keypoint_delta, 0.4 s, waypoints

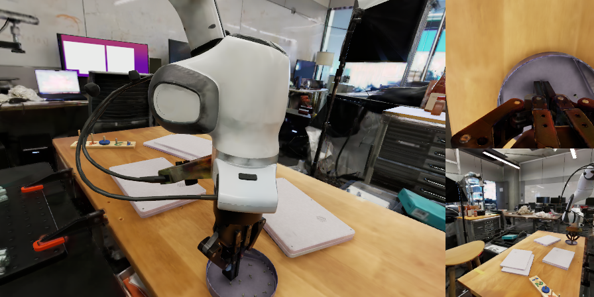R 39 317 293, 0 100 0, 72 0 70, 2. Camera 333, 3 34 94, 100 -8 0

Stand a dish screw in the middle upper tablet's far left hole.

R484464537497500508491500501
